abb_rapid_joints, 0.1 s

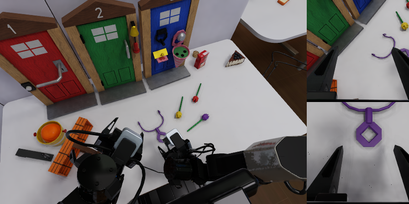R joints 71 106 -43 -5 -38 47, 212 -38 41, 74 17 -65, 23 -97 0, 65. L joints -58 77 -58 5 21 16, 234 79 254, 76 -52 -40, -65 -65 -39, 75. Camera 66 70 677, 46 -16 -88, -34 -94 0
T_ROB_R: MoveAbsJ [71.2,106.1,-43.3,-4.8,-37.9,47.0], vmax, fine, tool0;
T_ROB_R: g_MoveTo 65.1;
T_ROB_L: MoveAbsJ [-57.7,77.2,-57.6,4.9,21.2,15.7], vmax, fine, tool0;
T_ROB_L: g_MoveTo 74.9;

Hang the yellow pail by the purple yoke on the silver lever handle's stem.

T_ROB_R: MoveAbsJ [67.8,108.8,-42.7,-9.4,-35.7,44.5], vmax, fine, tool0;
T_ROB_R: g_MoveTo 63.9;
T_ROB_L: g_MoveTo 73.6;
